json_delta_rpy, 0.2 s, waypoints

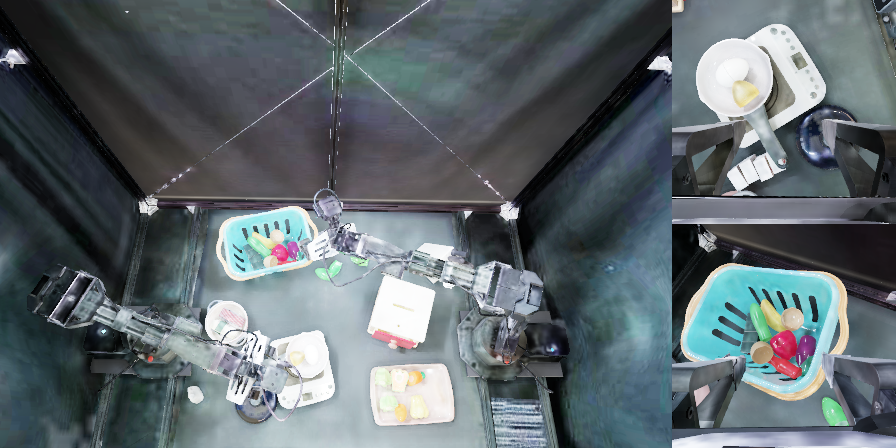R 232 57 218, 38 58 -72, 54 -77 -33, 61. L -100 152 181, -7 -40 -92, -95 31 -7, 61. Camera -187 28 1252, 41 -3 -91, 0 -100 4

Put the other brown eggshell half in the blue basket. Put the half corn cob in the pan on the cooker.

{"right": {"position": {"x": -2.8, "y": -14.4, "z": 2.9}, "rotation": {"roll": -0.1, "pitch": 0.0, "yaw": -0.2}, "grip": 1.00}, "left": {"position": {"x": -1.0, "y": -0.6, "z": 0.8}, "rotation": {"roll": 0.0, "pitch": -0.1, "yaw": -0.4}, "grip": 1.00}}
